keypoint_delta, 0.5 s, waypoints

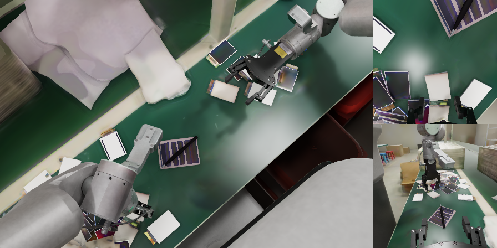R 118 707 319, -76 9 -65, -65 0 76, 60. L -116 796 73, 0 100 0, 94 0 -33, 52. Camera 844, 0 95 32, 100 0 0

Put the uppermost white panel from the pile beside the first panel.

R500500500503500497497500504 L502536514507501508493501491
